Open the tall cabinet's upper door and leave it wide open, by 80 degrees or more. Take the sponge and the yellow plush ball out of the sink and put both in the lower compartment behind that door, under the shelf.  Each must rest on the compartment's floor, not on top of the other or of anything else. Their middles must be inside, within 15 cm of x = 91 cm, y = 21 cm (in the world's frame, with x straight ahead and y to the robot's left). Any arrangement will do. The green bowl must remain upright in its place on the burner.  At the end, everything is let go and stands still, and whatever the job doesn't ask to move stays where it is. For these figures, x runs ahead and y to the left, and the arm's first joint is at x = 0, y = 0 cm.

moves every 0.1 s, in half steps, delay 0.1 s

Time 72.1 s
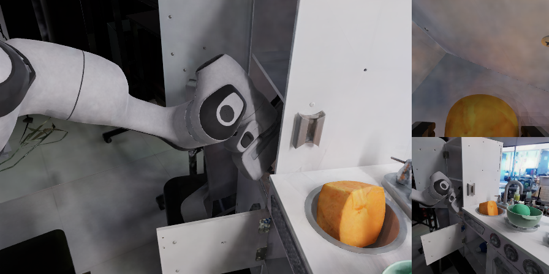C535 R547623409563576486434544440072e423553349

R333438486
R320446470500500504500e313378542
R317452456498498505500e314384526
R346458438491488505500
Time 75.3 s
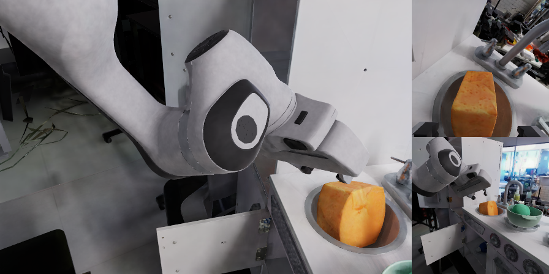C535 R549593361567575501548459422066e425502327

R491498496
R492500493
R494502494
R495502496
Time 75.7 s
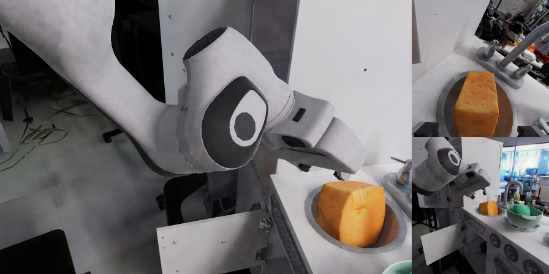C535 R548592361566575502548459422066e425501326

hold
hold
hold
hold
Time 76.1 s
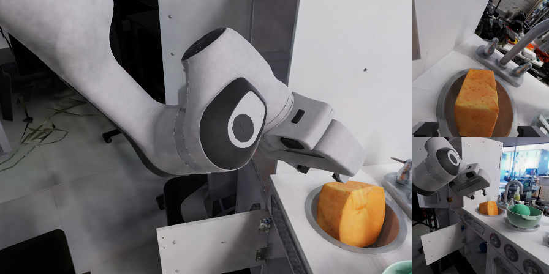C535 R547593361566575502548460422066e425501326

hold
R514516501502500499500
R526532502506502499500
R542550502508502498500
R559562504509504495500
R564562509508504493500
R563560511508504493500
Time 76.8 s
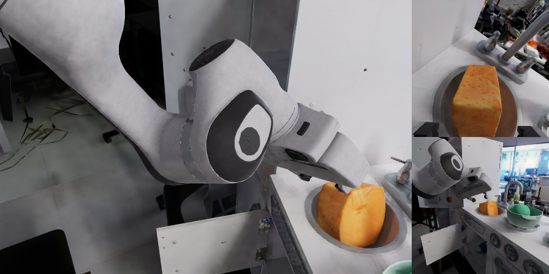C535 R551598359565576502548462421066e429504325

R557554517508502493500
R555548518508502493500
R550542516506502494500
R547538515506502494500
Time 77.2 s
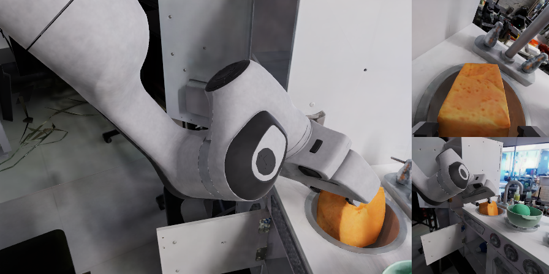C535 R555604360565576503548462421066e434509325

R539532513506502494500
R532526512504502495500
R525522509504502495500
R522518511504502495500
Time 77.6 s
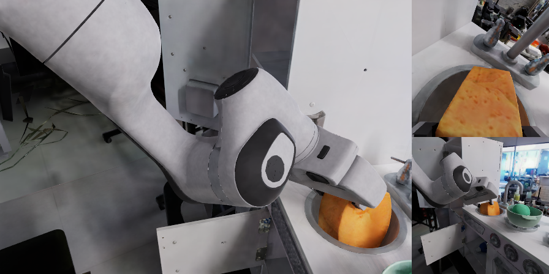C535 R558606360565576503548462421066e436512325

R519516510504502495500
R517516511504502495500
R515516508504502495495
R512512505503502496495
